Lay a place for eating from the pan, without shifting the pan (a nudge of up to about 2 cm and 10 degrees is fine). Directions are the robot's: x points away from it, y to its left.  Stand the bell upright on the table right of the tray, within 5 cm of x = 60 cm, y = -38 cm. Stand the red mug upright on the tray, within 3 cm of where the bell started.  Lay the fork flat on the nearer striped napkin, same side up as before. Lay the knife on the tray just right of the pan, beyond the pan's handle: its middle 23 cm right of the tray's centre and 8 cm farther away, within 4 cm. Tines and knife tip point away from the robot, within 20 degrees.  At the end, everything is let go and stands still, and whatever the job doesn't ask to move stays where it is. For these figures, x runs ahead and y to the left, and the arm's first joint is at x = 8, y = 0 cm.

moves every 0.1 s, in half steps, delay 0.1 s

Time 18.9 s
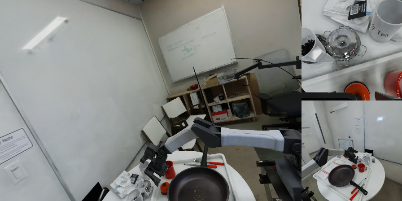C512 R451662442449579532553500585075

R516558494498500493500
R510546494
R509546496
R512548495
R514552493498500493500
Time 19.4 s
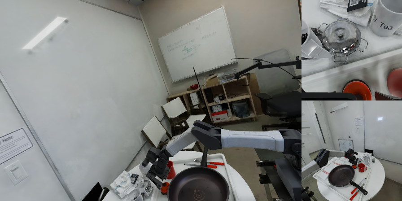C512 R452666442449580532553500585075

R516546494498500493500
R514540495500500494500
R511532497
R509530496
R511532497
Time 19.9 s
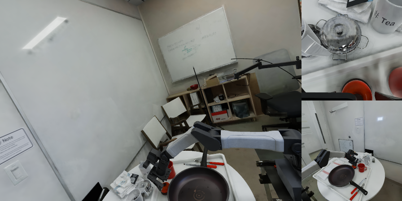C512 R452668442449580532553500585075

R513532497
R513530497
R511524499
R509516498
R506508500
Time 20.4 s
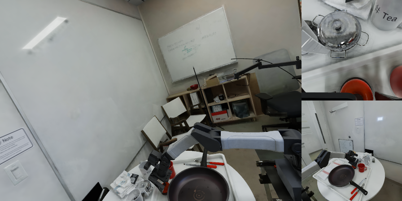C512 R454672442451581532554499584075

hold
R500494500
R498492501
R496492501
R496490501
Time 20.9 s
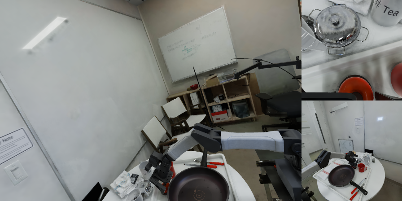C512 R454673441452582532554499584075

R496490501
R495492503
R495490503
R495490503
R496492501
R496492501
R497492503
R497492503
R496492501
R496492501
R496492501500500502460
R498494501500500502460
R498496500500500502460
R498496500500500500460
R498496500500500500460
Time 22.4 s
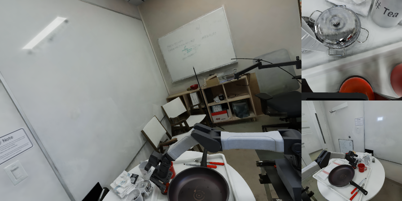C512 R454672442452582532554499584062

hold
hold
hold
hold
hold
hold
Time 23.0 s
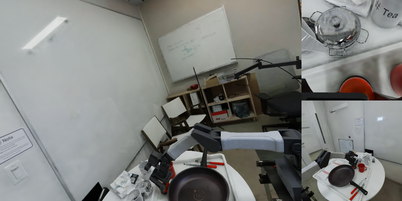C512 R454672442452581532554499584062

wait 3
R502486500
R500468500
R495444503501500504490
R486420505502502507490
R477390511505502512490
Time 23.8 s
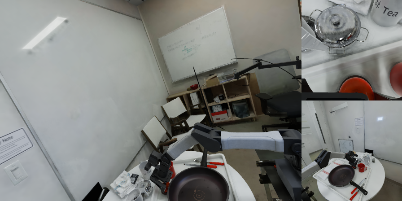C512 R455670441453582531554499584062

R467372514508502517490
R477356517508506517490
R489346518508510517490
R522356528505514512490
R549376535502516507490
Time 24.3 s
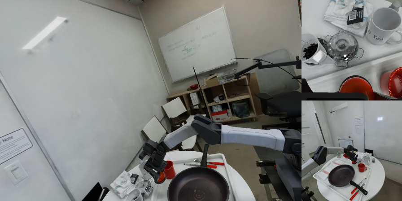C512 R451647444447577536555500583062

R585420565500518502490
R611458598497522497490
R628488623497524497490
R630500630497522497490
R624508622498516500490
